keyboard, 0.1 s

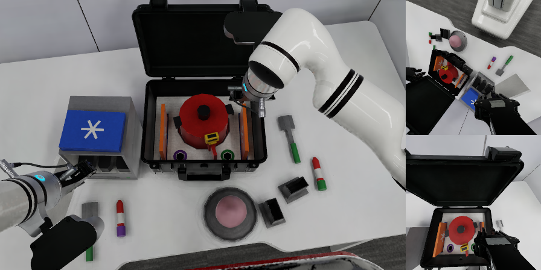R 96 644 383, 1 93 36, 100 -1 1, 23. L -216 613 201, 9 89 45, -78 34 -52, 24. Camera 827, 0 91 42, 100 0 0

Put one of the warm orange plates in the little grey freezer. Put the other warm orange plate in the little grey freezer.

R> f12 s3 x1 L> d24 f5 w5 i3 e4 j2
